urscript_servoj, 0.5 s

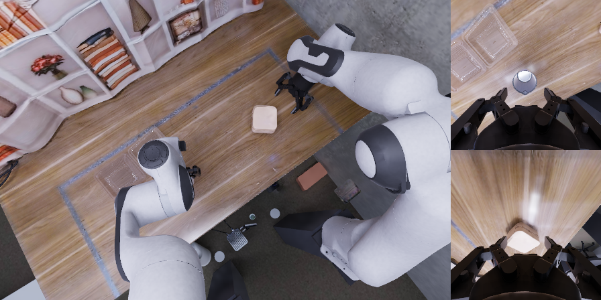R joints -3 23 -21 -120 39 122 -7, 509 -384 95, -2 45 -89, -100 -3 1, 85. L joints 1 9 -17 -133 3 141 -34, 498 95 143, 0 -2 -100, -50 -87 2, 85. Camera 293 56 1042, 21 -15 -97, -59 -81 0
servoj([-0.0581, 0.4090, -0.3590, -2.0956, 0.6818, 2.1324, -0.1202]) # right
rq_move(0) # right
servoj([0.0122, 0.1619, -0.3050, -2.3136, 0.0555, 2.4651, -0.5969]) # left
rq_move(0) # left

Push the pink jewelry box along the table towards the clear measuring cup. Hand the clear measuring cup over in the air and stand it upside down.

servoj([-0.0991, 0.4728, -0.3379, -2.0328, 0.7271, 2.0846, -0.1638]) # right
servoj([-0.0038, 0.2015, -0.2910, -2.3014, 0.0905, 2.4903, -0.6708]) # left
